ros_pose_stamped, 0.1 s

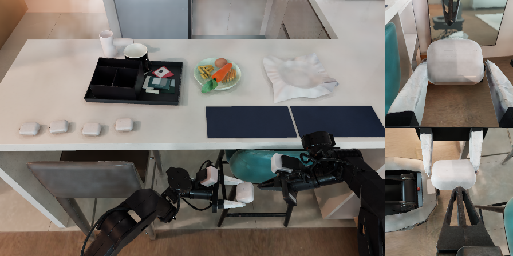R 336 -184 75, 6 78 -62, 100 -8 0, 0. L 337 -133 33, -8 -99 7, -100 8 1, 60. Camera 1 2 749, 62 1 -79, 4 -100 1
right_pose: {position: {x: 0.3360, y: -0.1836, z: 0.0752}, orientation: {x: -0.661, y: -0.612, z: -0.317, w: 0.296}}
right_gripper: {position: 0.0000}
left_pose: {position: {x: 0.3373, y: -0.1326, z: 0.0325}, orientation: {x: 0.467, y: -0.498, z: 0.494, w: 0.539}}
left_gripper: {position: 0.0596}

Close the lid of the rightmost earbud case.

right_pose: {position: {x: 0.3363, y: -0.1834, z: 0.0757}, orientation: {x: -0.662, y: -0.611, z: -0.317, w: 0.296}}
left_pose: {position: {x: 0.3386, y: -0.1314, z: 0.0370}, orientation: {x: 0.467, y: -0.497, z: 0.496, w: 0.537}}
left_gripper: {position: 0.0191}
